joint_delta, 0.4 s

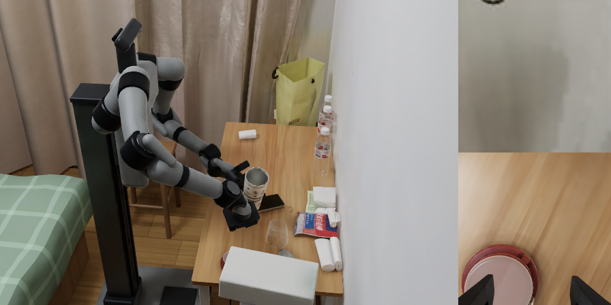R joints -53 65 -75 -94 -2 -14 -54, 364 -222 129, -11 36 -93, 91 42 5, 45. L joints 17 30 -36 -120 -4 13 -6, 406 -60 115, 70 -65 -29, -70 -71 -10, 70. Camera 474 -1535 1319, -9 82 -56, 99 11 0

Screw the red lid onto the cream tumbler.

R480506431429336652531545 L574364498681430259587459
